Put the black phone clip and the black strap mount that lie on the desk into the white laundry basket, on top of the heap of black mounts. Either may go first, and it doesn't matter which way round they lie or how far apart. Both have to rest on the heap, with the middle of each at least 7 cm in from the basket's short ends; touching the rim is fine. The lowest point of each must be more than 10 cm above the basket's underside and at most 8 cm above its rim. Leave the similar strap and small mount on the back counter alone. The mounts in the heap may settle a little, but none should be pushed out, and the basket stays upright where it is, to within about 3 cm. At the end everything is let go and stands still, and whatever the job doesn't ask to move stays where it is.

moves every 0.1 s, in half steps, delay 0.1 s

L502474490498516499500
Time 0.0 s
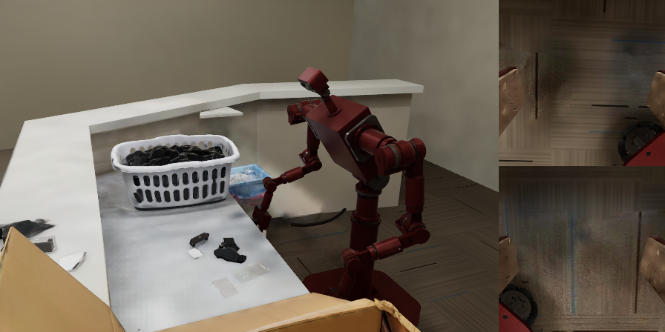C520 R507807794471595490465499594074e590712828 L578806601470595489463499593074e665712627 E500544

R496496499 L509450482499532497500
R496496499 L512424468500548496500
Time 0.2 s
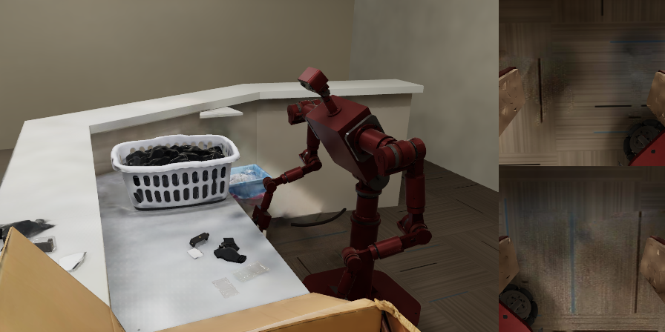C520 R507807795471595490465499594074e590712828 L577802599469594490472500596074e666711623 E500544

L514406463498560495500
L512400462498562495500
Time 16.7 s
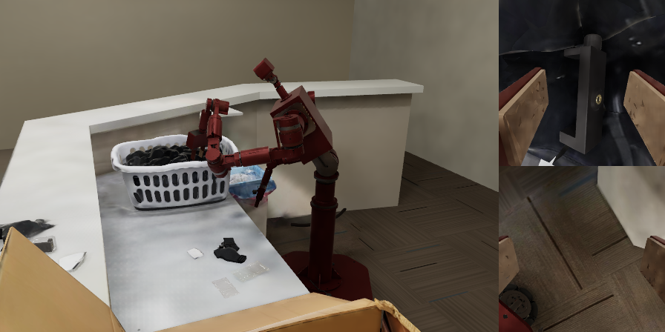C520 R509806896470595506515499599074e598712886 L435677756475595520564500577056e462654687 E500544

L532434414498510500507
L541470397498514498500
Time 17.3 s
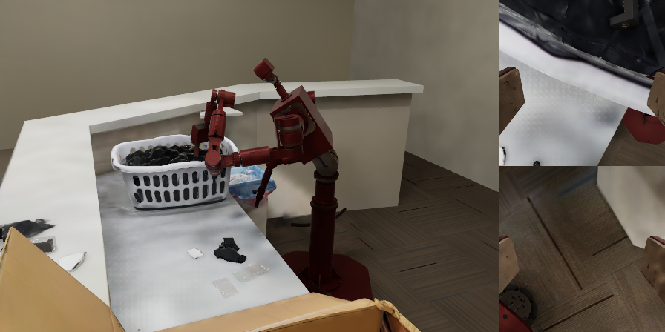C520 R509806896470595506515499599074e598712886 L447664725480596520573501568075e463652668 E500544

L545508384498514498500
L544518388497512496500
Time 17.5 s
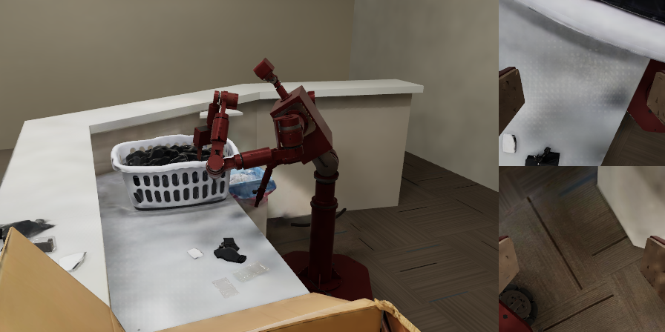C520 R509806896470595506515499599074e598712886 L452664712482596520577501564075e467654659 E500544

L542534391497512496500e570522386
L541550395496514499500e589530381
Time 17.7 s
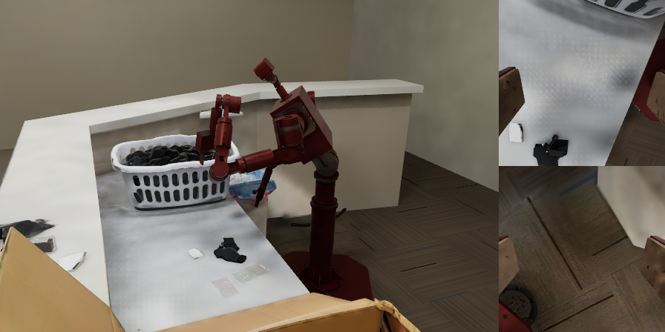C520 R509806896470595506515499599074e598712886 L457667700484597520580501560075e473657649 E500544

L537562399496510499500
L538570405497510496500
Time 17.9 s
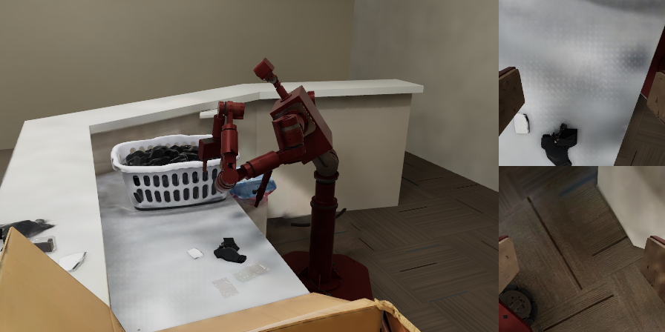C520 R509806896470595506515499599074e598712886 L461673689485597519584502555075e483661637 E500544

L538574403497510496500
L538576405495510497500e629538430
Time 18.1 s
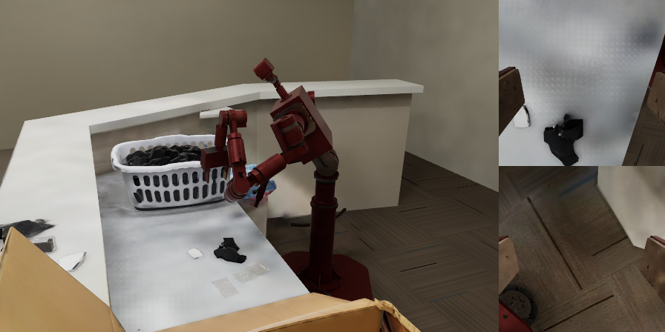C520 R509806896470595506515499599074e598712886 L466682676487597519587502550075e498668627 E500544

L540576405495512497500e636528437
L540574405495512497500
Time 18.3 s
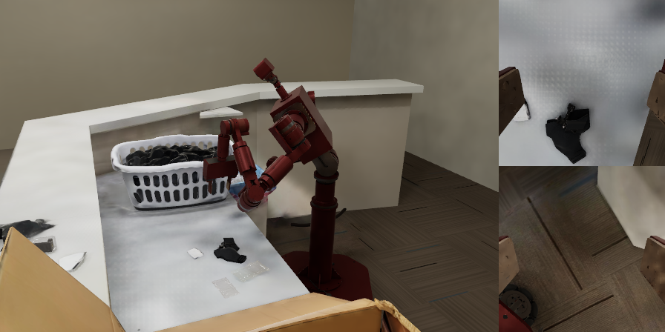C520 R509806896470595506515499599074e598712886 L469688669488598518589502546075e508671622 E500544

L540574405497510494500
L540574405497510494500
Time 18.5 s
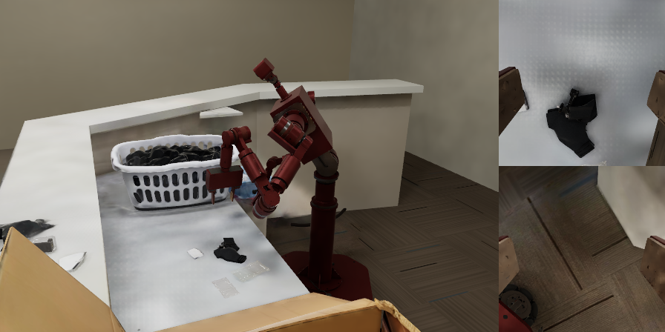C520 R509806896470595506515499599074e598712886 L473696659490598517591502541075e522674618 E500544

L535572422495508497500
L528568441497506496500
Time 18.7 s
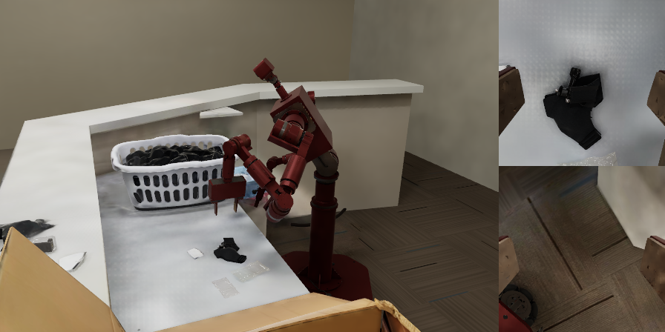C520 R509806896470595506515499599074e598712886 L476703649492598516593502537075e533676616 E500544

L516556469
L507546491
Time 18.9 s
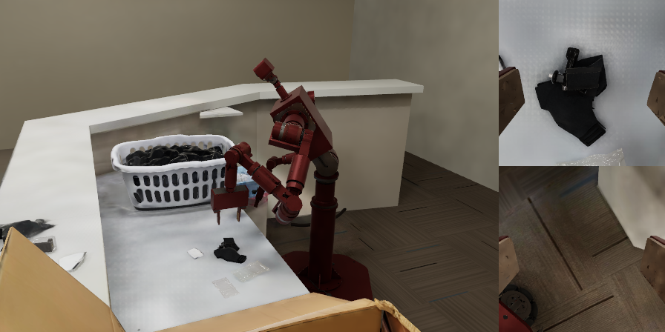C520 R508806896470595506515499599074e598712886 L479711642493599515593501536075e541679617 E500544

L502524500
L500506500
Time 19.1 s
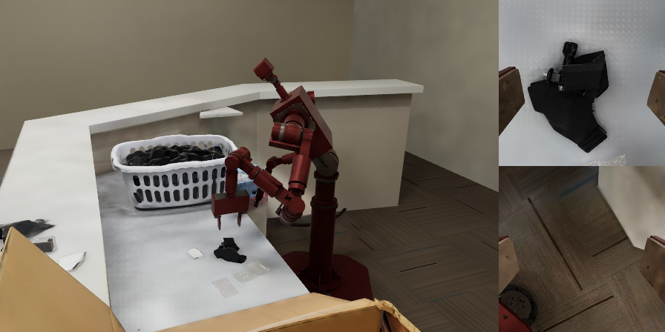C520 R508806896470595506515499599074e598712886 L480714643494599516593500535075e542680618 E500544

hold
hold
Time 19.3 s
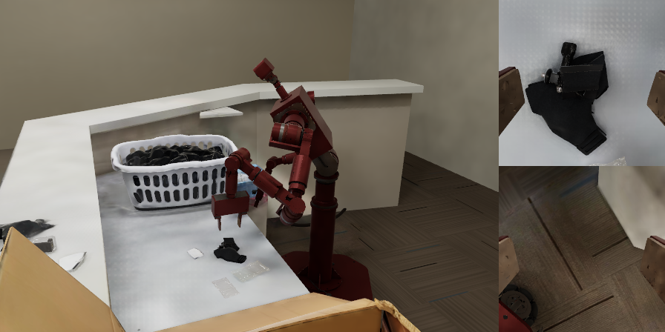C520 R508806896470595506515499599074e598712886 L479714643494599516593500536075e543680618 E500544

L498522500494502499500
L496546499488504498500
L496554499492504497500
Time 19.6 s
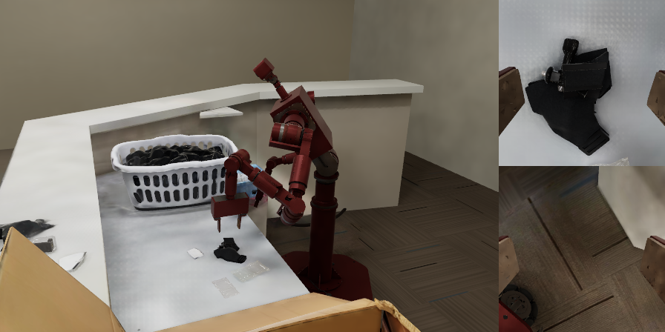C520 R508806896470595506515499599074e598712886 L479717642494599513594501535075e543681618 E500544

L496554499496502499500
L498546500
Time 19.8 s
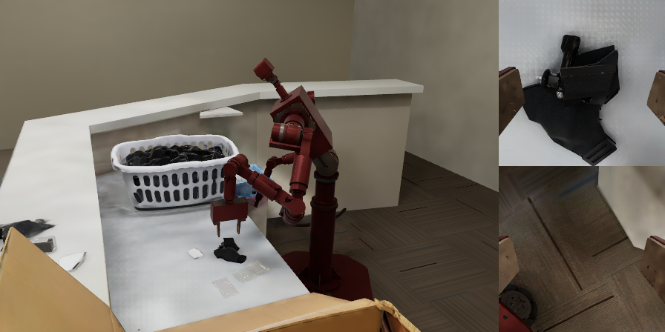C520 R508806896470595506515499599074e598712886 L478724642495599510594502533075e544683620 E500544

L500536502
L500526502
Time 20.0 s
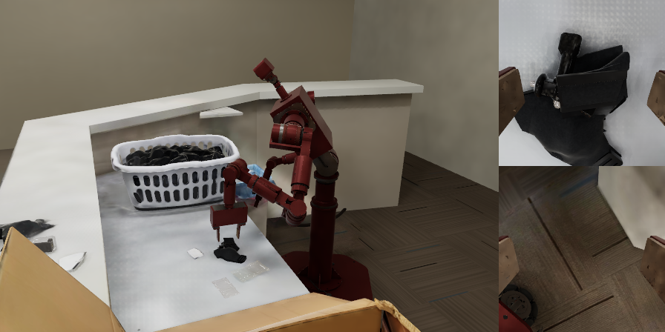C520 R508806896470595506515499599074e598712886 L478727642495599509594502533075e545684621 E500544

L500518500
L500510500500500500460
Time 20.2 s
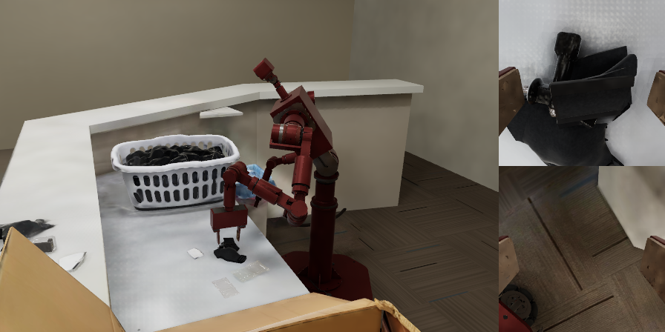C520 R508806896470595506515499599074e598712886 L478730642495599509594502533075e546685622 E500544

L500502502500500500460
L500500502500500500460
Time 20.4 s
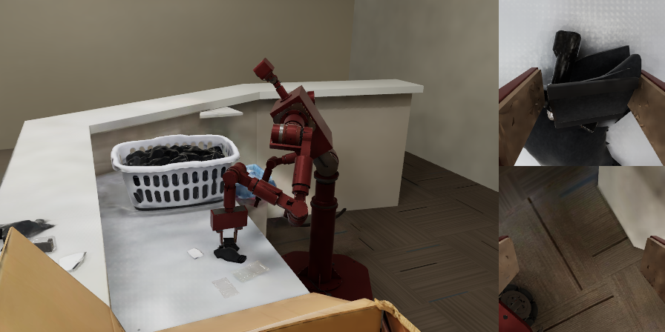C520 R508806896470595506515499599074e598712886 L478731642495599509594502533046e546685622 E500544

L500500500500500500460
L500500500500500500460
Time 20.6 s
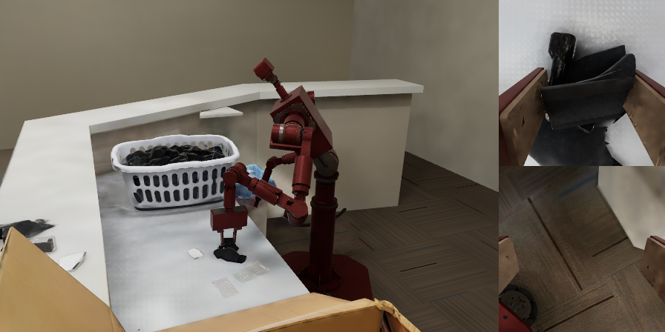C520 R508806896470595506515499599074e598712886 L478731642495599509594502533043e546685622 E500544

L500502500500500500460
hold
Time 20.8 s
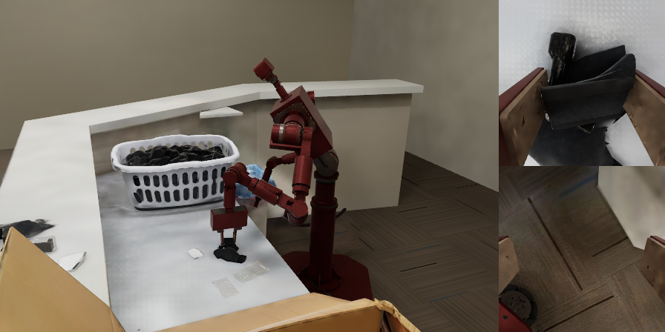C520 R508806896470595506515499599074e598712886 L478731642495599509594502533043e546685622 E500544

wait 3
L500468502
L498436502
L488406514
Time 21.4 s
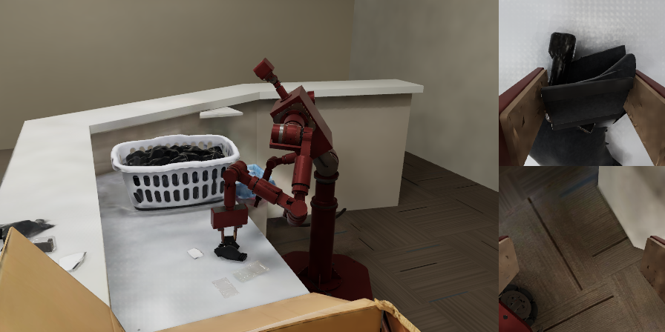C520 R508806896470595506515499599074e598712886 L479727642496599510594501533043e544684621 E500544

L482388529
L467392551503500504490
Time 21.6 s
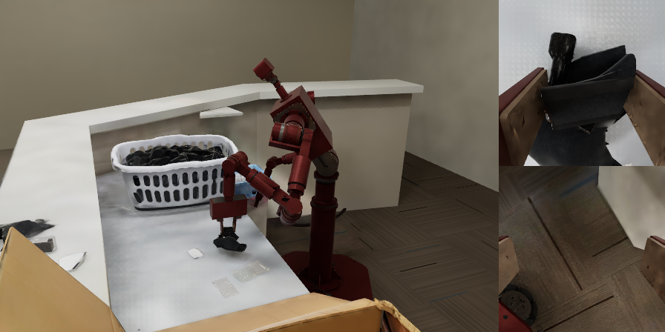C520 R508806896470595506515499599074e598712886 L478716645496599510594501534043e538681619 E500544

L459400569505500503490
L457404577505500503490
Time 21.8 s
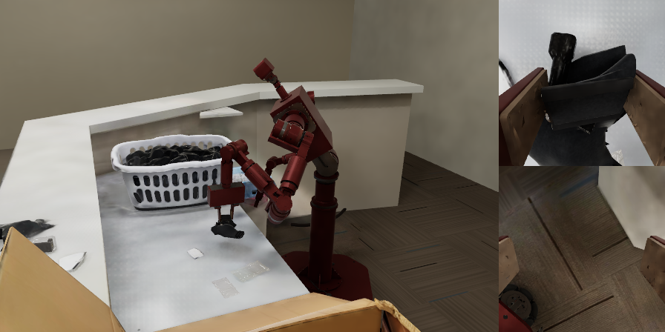C520 R508806896470595506515499599074e598712886 L474705651495599511594501535043e527677618 E500544

L455406577505500505490
L451406578505500505490
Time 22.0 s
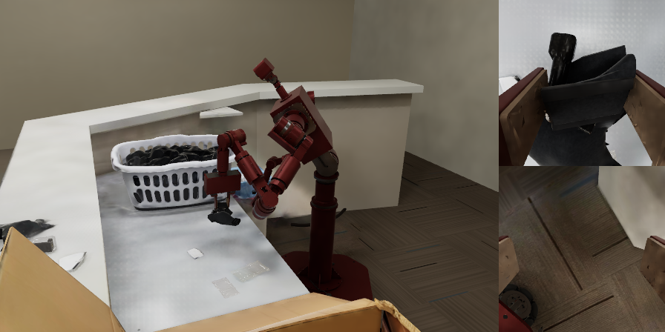C520 R508806896470595506515499599074e598712886 L470696659495599512593501536043e514674621 E500544

L453408582505500503490
L455408581505500503490e396426537
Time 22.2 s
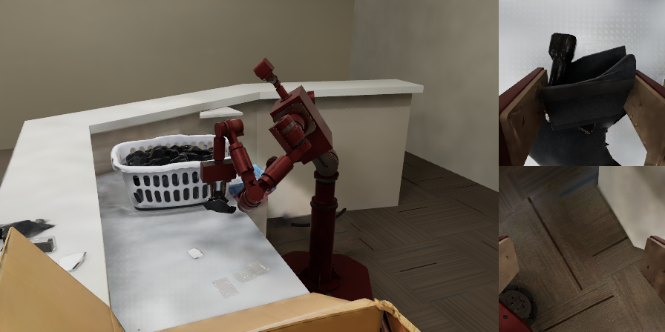C520 R509806896470595506515499599074e598712886 L466686667494599514593501537043e501669625 E500544

L455408581507500503490e410418535
L457410579507500505490
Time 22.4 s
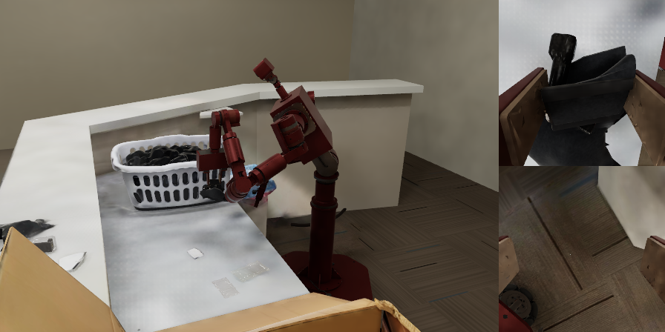C520 R509806896470595506515499599074e598712886 L461677676493599516593500537043e490662630 E500544

L458410583505500503490
L454422588505498503490
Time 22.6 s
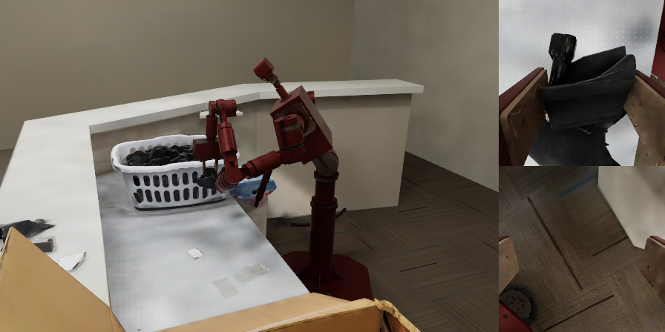C520 R509806896470595506515499599074e598712886 L455665687492598519592500538043e479652638 E500544

L449430594505500503490e442426561
L444448601505500503490e451436564
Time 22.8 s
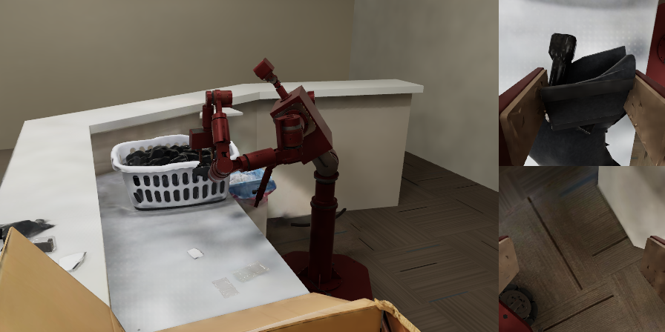C520 R509807896470595506515499599074e598712886 L452660694491598520592500538043e473647643 E500544

L440464604505498503490
L437482608504498501490
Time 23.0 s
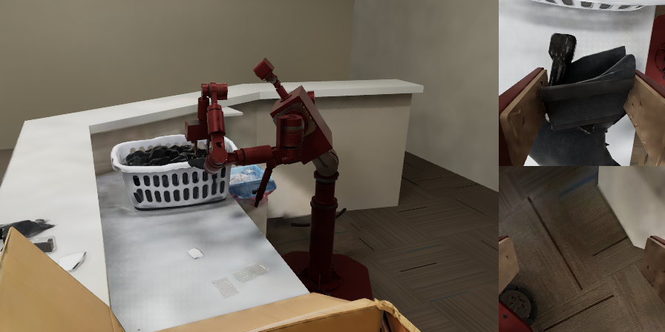C520 R509807896470595506515499599074e598712886 L445655705490597521592501539043e468640650 E500544

L437494610504498501490
L437500610505498503490
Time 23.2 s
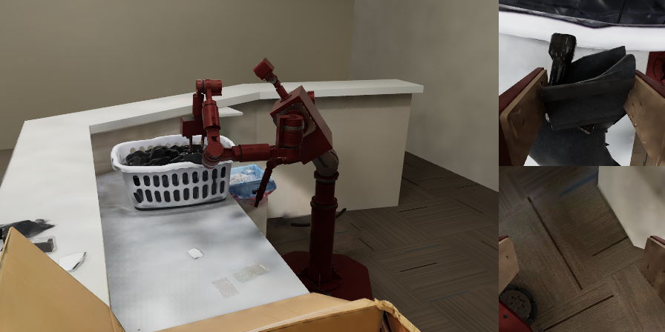C520 R509807896470595506515499599074e598712886 L439653717490597523592500540043e464637659 E500544

L437502610
L439502608502500502490
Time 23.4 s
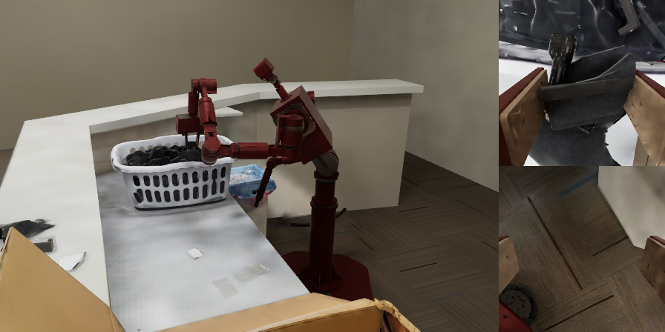C520 R509807896470595506515499599074e598712886 L432654728489596524591500541043e461635668 E500544

L439502608504498501490
L438504604
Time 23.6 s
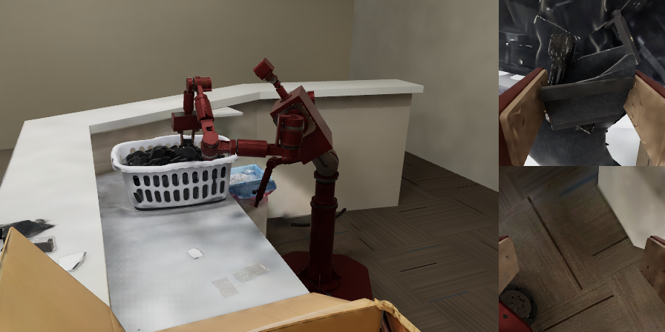C520 R509807896470595506515499599074e598712886 L423654743488596525591500542043e459631679 E500544

L442504601504500501490
L454522586e501496579
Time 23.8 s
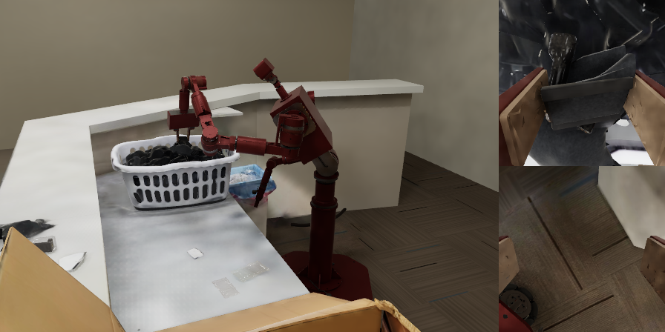C520 R509807896470595506515499599074e598712886 L418654751488596526591500542043e459629686 E500544

L465542566502498502490e503516560
L480550543
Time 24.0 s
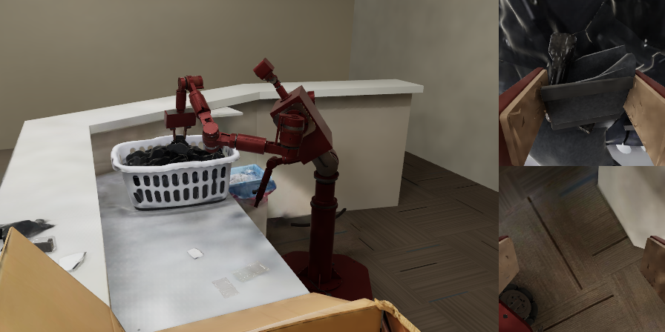C520 R509807896470595506515499599074e598712886 L413657760487595528591501542043e459629694 E500544

L489550522
L495538509
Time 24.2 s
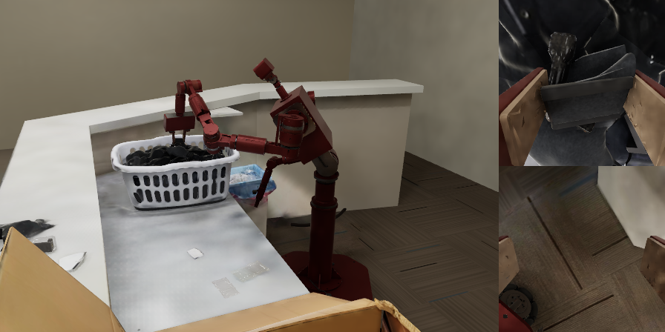C520 R509807896470595506515499599074e598712886 L411662764487595528591500542043e459631697 E500544

L499526506
L498512502
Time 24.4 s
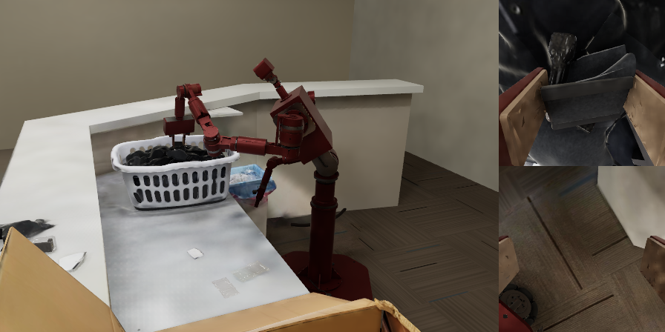C520 R509807896470595506515499599074e598712885 L411666765487595528591500542043e459634698 E500544

hold
hold
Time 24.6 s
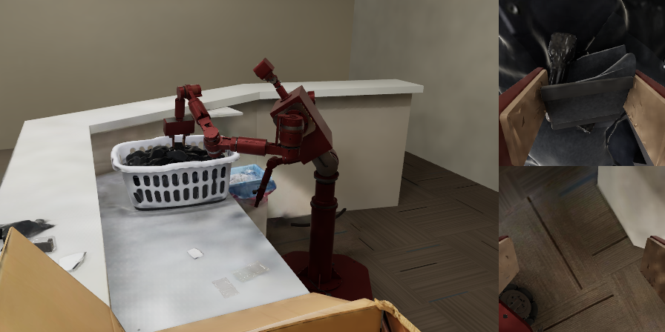C520 R509807896470595506515499599074e598712885 L411667765487595528591500542043e459634698 E500544

hold
L500502500
L500504500
L500506500
L500506500
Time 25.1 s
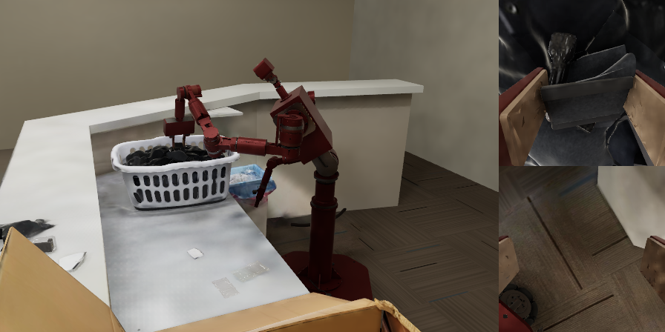C520 R509807896470595506515499599074e598712885 L411667765487595528591500542043e459635698 E500544

L500504500
hold
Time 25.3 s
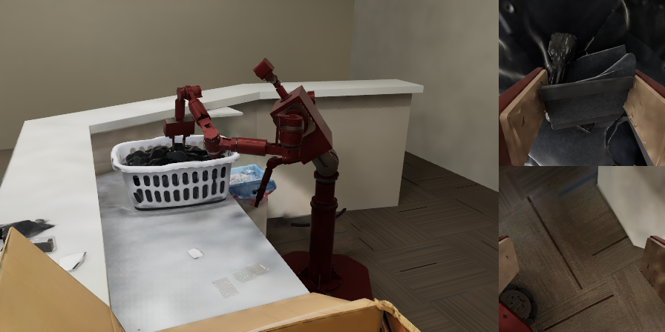C520 R509807896470595506515499599074e598712885 L411668765487595528591500542043e459635698 E500544

L500504500
L500504500
L500506500
